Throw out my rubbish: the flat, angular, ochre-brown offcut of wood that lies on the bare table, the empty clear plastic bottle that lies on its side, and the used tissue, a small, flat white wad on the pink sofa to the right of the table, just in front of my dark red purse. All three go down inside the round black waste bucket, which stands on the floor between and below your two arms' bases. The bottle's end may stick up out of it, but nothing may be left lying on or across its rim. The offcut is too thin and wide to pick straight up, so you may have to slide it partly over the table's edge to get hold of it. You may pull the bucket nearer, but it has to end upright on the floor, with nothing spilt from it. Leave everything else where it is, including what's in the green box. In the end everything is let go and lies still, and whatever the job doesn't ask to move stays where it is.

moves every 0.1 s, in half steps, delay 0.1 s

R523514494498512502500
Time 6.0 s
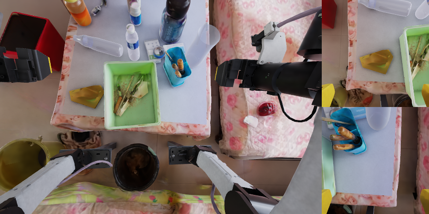C577 R568580289499588547600500501094 L431581289501589546600500498094

R547530488497524507500
R586552479494544511500
R607560472496556515500
R618564466497564517500
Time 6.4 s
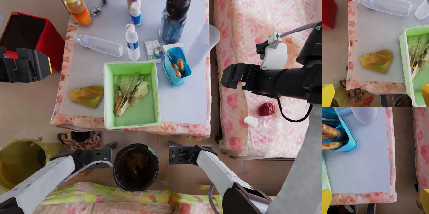C577 R579588287504591542599503484094 L431581289501589546600500498094

R618566464497566519500
R618570466497566519500
R621580470495568521500
R623584469494570523500
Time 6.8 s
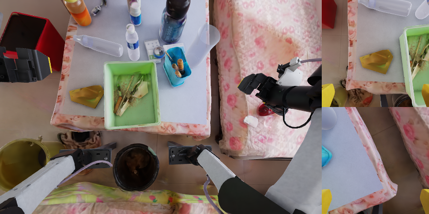C577 R600600280512593535585508449094 L431581289501589546600500498094

R623584469494570523500
R625582469493572521500
R626582467493572519500
R630580466493574517500
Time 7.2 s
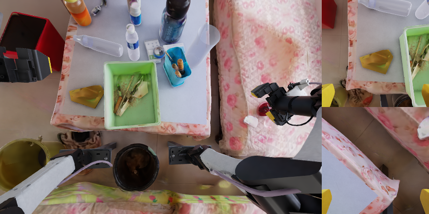C577 R621616275511596524559513420094 L431581289501589546600500498094

R639570469494576513500
R648562473493576509500
R647562471493576507500
R641574472491576508500
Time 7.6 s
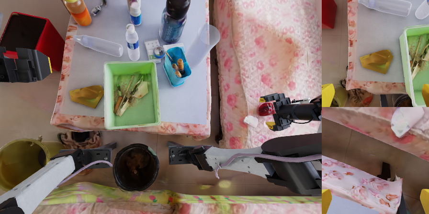C577 R642632269507599513524511403094 L431581289501589546600500498094

R635584471491578508500
R613598475489582510500
R591608477488586512500
R560596482489578510500
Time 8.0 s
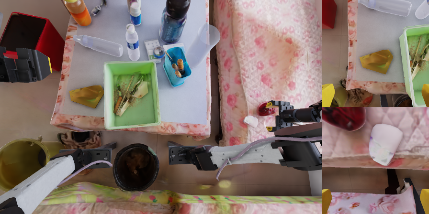C577 R661650265502600505485505401094 L431581289501589546600500498094

R540580487491568506500
R529538493494546499500
R528508497497528494500
R528492499499516492500
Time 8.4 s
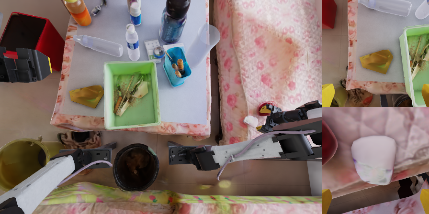C577 R664664263495600499458497410094 L431581289501589546600500498094

R526490500501510492500
R524492498501506494500
R520496497499506494500
R515498495499504496500
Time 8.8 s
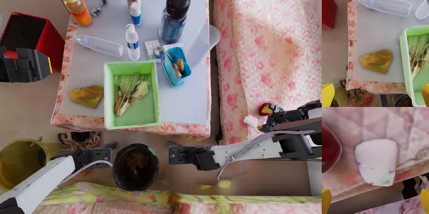C577 R666662264497600499454498411094 L431581289501589546600500498094

R509502494
R506500497
hold
hold
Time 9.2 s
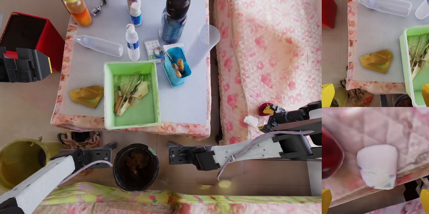C577 R667662263498600499452498412094 L431581289501589546600500498094

hold
R476514504500488500485
R452530506500474500485
R445554501498470502493
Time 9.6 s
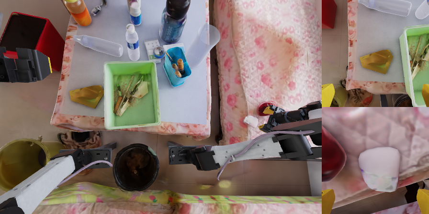C577 R667665263499600499453499412083 L431581289501589546600500498094

R458552503500470502500
R484536511501476496500
R486536511500482498500
R481538509498488502500
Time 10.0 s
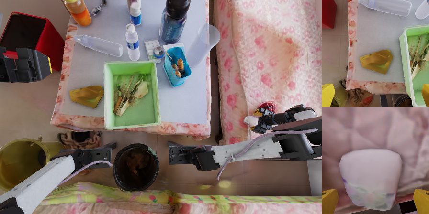C577 R664674262500600499461500408080 L431581289501589546600500498094

R477544508497490507500
R472538505497490509500
R475526506499492506500
R479512508499492504500
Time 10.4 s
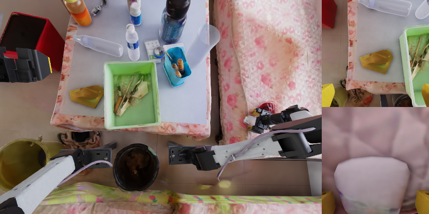C577 R664679262500600499462499407080 L431581289501589546600500498094

R479510508499492504500
R479510508499492504500
R479510508499492504500
R481508505499494504500
R482508503499494504500
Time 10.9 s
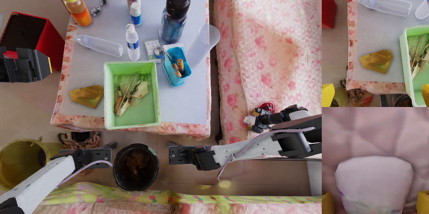C577 R664679263500600499464499407080 L431581289501589546600500498094

R482508503499496504500
R482508503499496504460
R482508503499496504460
R481508497499498504460
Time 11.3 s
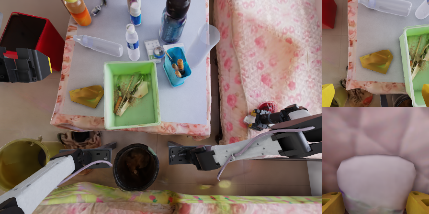C577 R664679264501600500465500406058 L431581289501589546600500498094

R483508495499498504460
R483508495499498506460
R485508496499498506460
R485472496
